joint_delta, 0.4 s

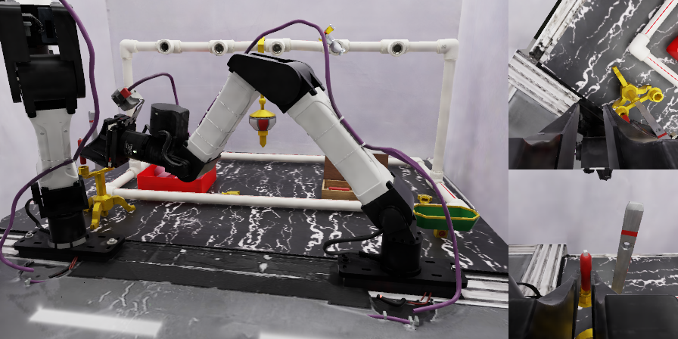R joints 77 133 79 65 -11 2, 120 322 173, 5 98 19, 100 -5 1, 12. L joints 41 54 75 -76 1 3, 139 426 260, 44 35 -83, 61 -79 -1, 29. Camera -589 -155 383, 94 15 -31, 16 -99 0

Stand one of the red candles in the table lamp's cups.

R502503498498502501488 L500500500500500500501
